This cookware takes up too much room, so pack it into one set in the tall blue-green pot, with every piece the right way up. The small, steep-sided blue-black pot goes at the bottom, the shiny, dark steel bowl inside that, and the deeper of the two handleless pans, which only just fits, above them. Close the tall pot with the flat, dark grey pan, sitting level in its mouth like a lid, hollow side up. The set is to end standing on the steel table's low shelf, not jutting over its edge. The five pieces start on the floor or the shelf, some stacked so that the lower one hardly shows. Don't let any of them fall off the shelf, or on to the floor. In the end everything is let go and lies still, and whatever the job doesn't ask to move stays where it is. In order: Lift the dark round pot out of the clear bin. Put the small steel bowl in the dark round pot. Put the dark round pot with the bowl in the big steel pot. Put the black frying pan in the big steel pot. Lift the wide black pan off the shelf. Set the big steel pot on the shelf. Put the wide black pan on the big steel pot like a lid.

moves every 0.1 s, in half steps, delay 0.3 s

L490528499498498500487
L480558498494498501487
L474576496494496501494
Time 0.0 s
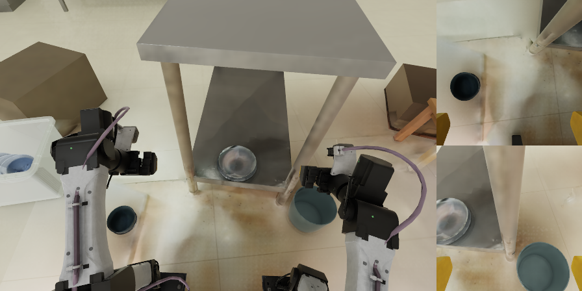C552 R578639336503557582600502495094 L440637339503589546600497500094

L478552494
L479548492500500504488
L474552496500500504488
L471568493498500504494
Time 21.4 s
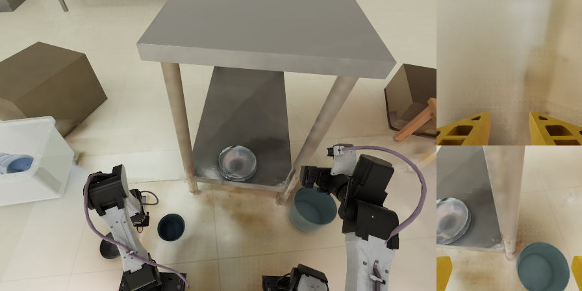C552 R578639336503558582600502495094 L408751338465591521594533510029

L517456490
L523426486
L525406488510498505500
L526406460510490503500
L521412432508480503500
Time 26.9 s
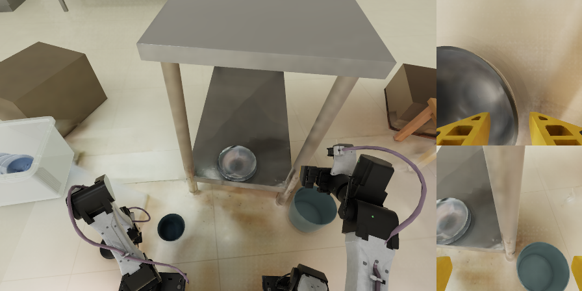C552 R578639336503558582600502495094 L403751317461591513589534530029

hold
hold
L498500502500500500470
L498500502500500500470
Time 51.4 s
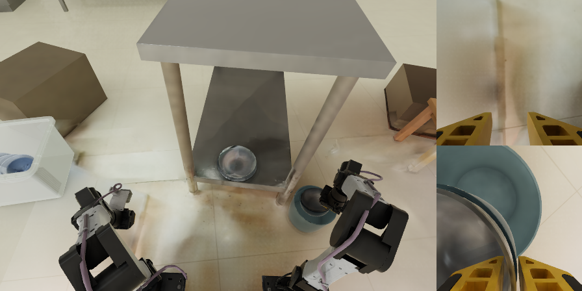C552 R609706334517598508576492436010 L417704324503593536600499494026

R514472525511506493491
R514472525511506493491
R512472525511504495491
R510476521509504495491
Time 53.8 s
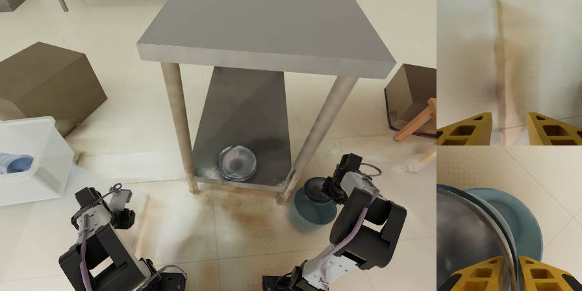C552 R614705343527594518573491433010 L417704324503593536600499494026

R487596469478504496491
R485596466478504496491
R483596466478502498491
R483596464478502498491
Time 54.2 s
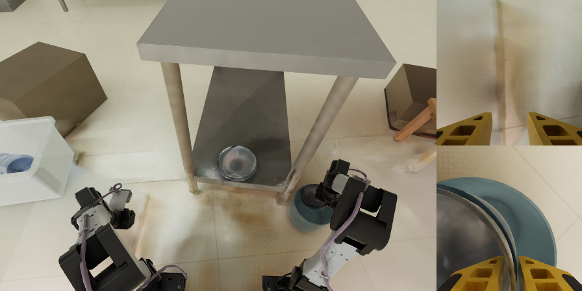C552 R614717343531594512573485433010 L417704324503593536600499494026

R485592464478504498491
R486592462478504496491
R485590464478504496491
R488568463480504498491
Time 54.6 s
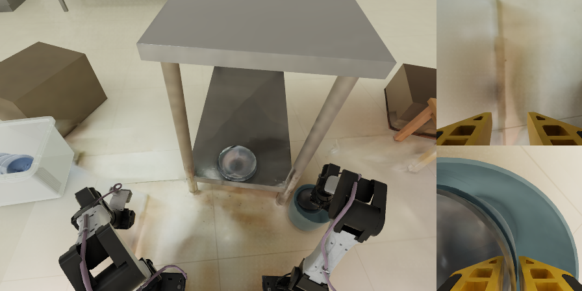C552 R613727344535593508572479434010 L417704324503593536600499494026

R489548463484504500491
R495530469488504499491
R495528471488502499491
R495528469488502501523
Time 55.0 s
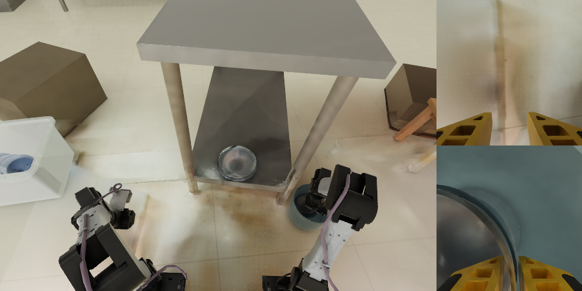C552 R612736343537593504572474435010 L417704324503593536600499494026

R493528471488502501523
R493526473490502501516
R492522477492500501500
R492516481494500501500
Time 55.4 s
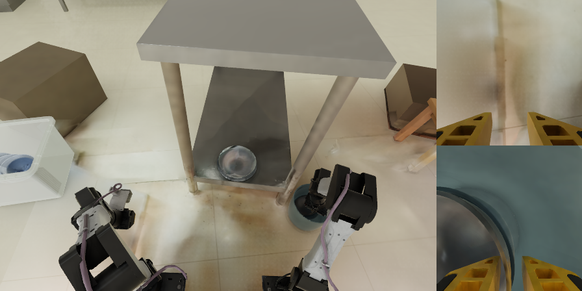C552 R613737342538593502571473435023 L417704324503593536600499494026

R494510483
R489482493
R486452503
R489420513
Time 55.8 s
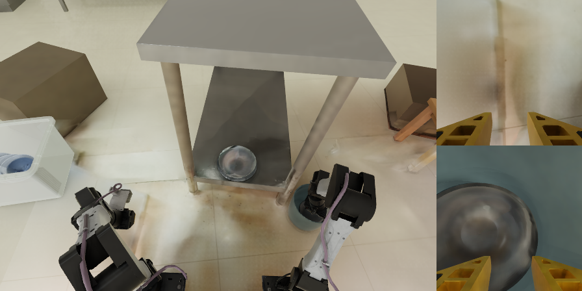C552 R612739340538593500570471435031 L417704324503593536600499494026

R499388532510500497500
R510372541516502496500
R512370543518502496500
R515384536515510507500
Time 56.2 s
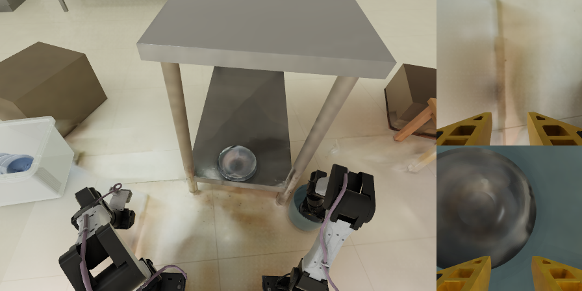C552 R608735336535593492572468438031 L417704324503593536600499494026

R515400528514516521500
R518410526515522532500
R520414520517526536500
R518412524520526538500
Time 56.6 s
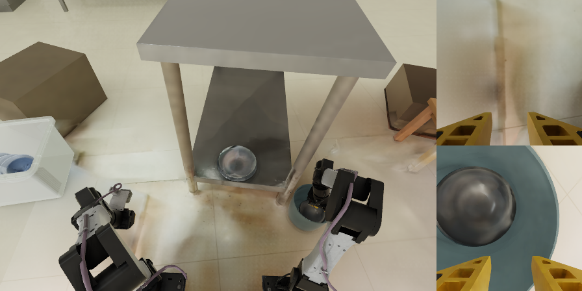C552 R608717338531595490571470437031 L417704324503593536600499494026

R514416523520526540500
R512418521518526542500
R512426519516526542500
R506454521515518530500
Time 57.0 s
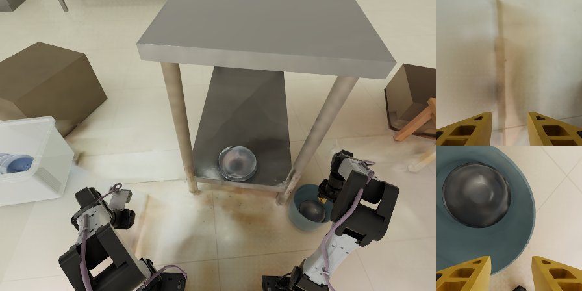C552 R611707337514598487567481428031 L417704324503593536600499494026

R500478520514510517500
R496488516511506511500
R497488514507502509500
R499488512507502507500
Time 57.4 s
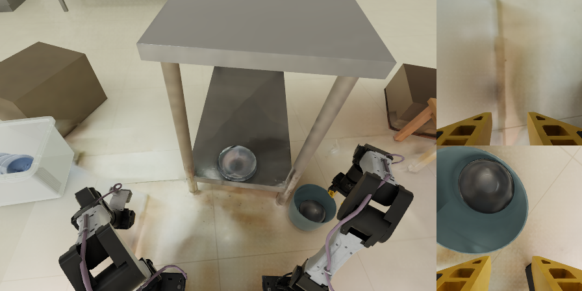C552 R614698337497599489559493420031 L417704324503593536600499494026

R501488512508502505500
R501490508506502505500
R501492506
R502496502
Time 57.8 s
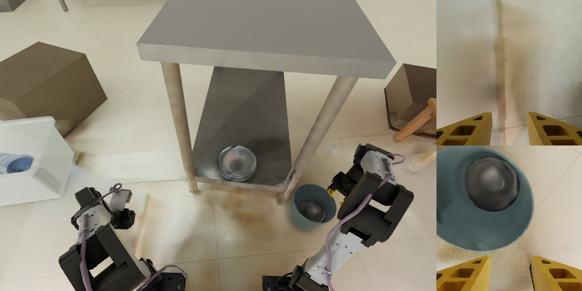C552 R613697339493599491558497419031 L417704324503593536600499494026

hold
hold
hold
hold
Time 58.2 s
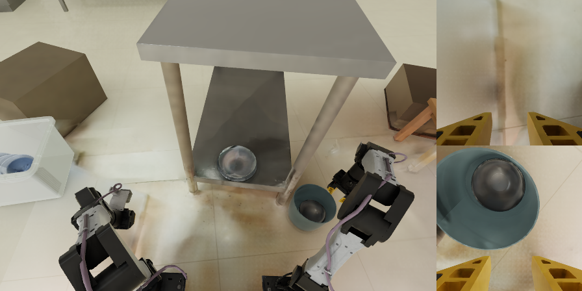C552 R613696340492599493558499419031 L417704324503593536600499494026

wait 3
R473494493506502499500
R443490487512506499500
R418484474518510500500
R427474485518510500500
R425472487520512500500
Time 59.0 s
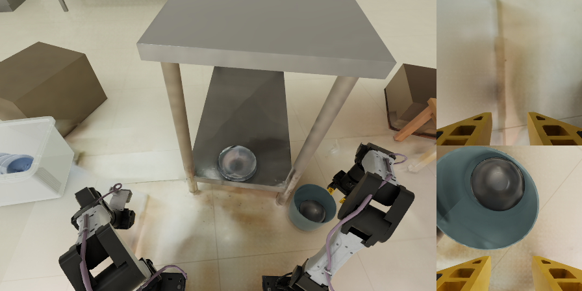C552 R612697339492599493557499418031 L417704324503593536600499494026

R419482484520512502500
R404482477520512502500
R425482485516512502500
R427482487516512504500
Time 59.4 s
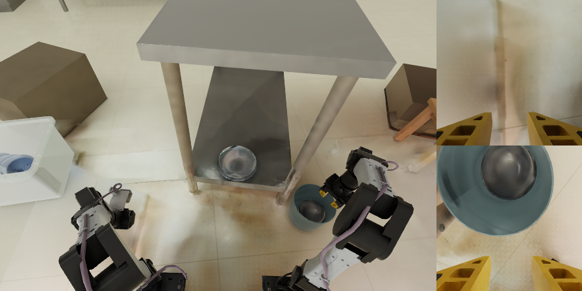C552 R602695336492600502554506416031 L417704324503593536600499494026

R421488486518514504500
R405488481520512504500
R425488485518512504500
R427490487516512504500
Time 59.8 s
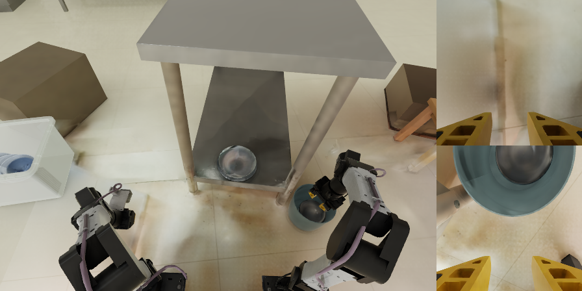C552 R590692334493599511551514415031 L417704324503593536600499494026

R421494488516514504500
R409492487518512504500
R435492488514514503500
R436494492514514503500
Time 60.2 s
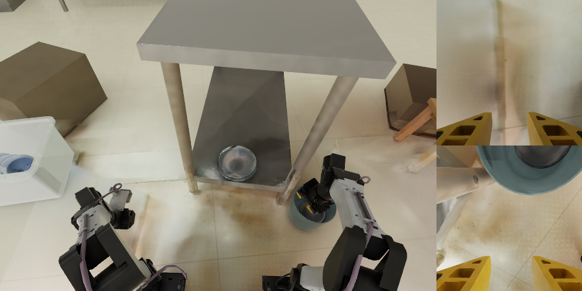C552 R575690332492597522549523416031 L417704324503593536600499494026

R430498497514514501500
R418496498516512500500
R446498497510514499500
R451498505508516499500
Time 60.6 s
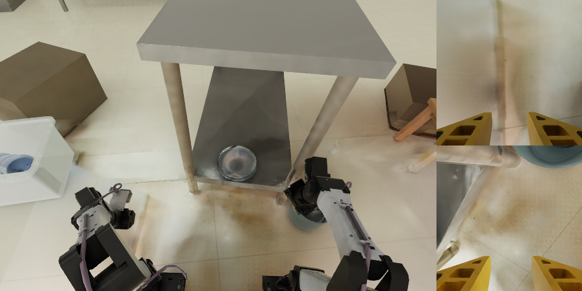C552 R564688333491595530548531418031 L417704324503593536600499494026

R446498515510514499500
R431496524510512501500
R454498520508514501500
R460492536508514503500
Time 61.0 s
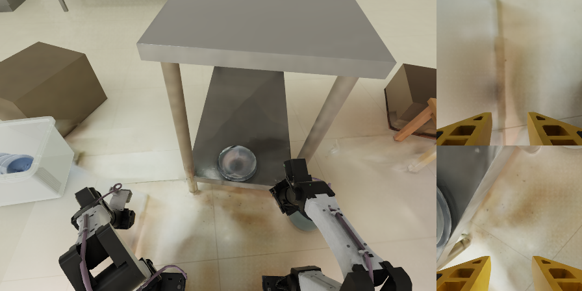C552 R552687334490593537547537420031 L417704324503593536600499494026

R458482556510512505500
R450480565509510507500
R461484551508508505500
R472484545505508507500
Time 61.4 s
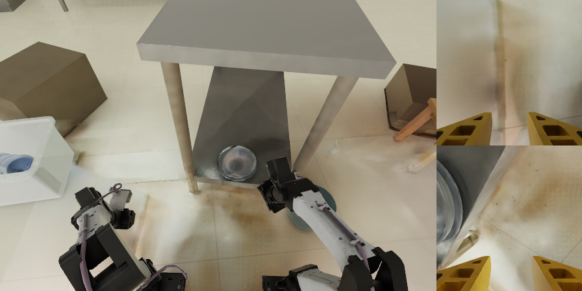C552 R543687338489592538544539419031 L417704324503593536600499494026

R481484546503506506500
R481484546503504508500
R484488539503504508500
R487490531501504508500
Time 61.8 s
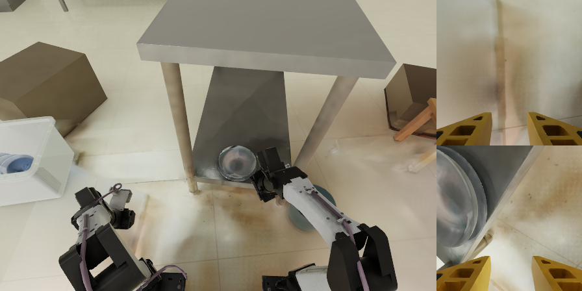C552 R537686347487591539541541418031 L417704324503593536600499494026

R489490527501504508500
R492488523503504508500
R492490521503502508500
R492490521501502506500
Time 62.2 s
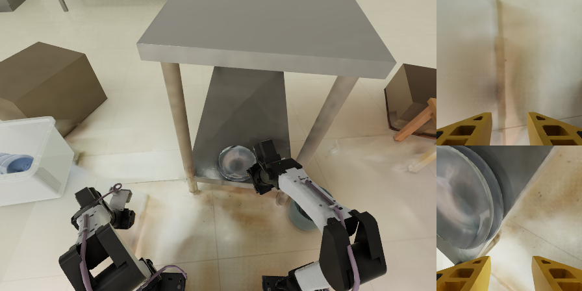C552 R534685353485591539539542418031 L417704324503593536600499494026

R492490521501502506500
R492490517504502504500
R495492508
R497492506
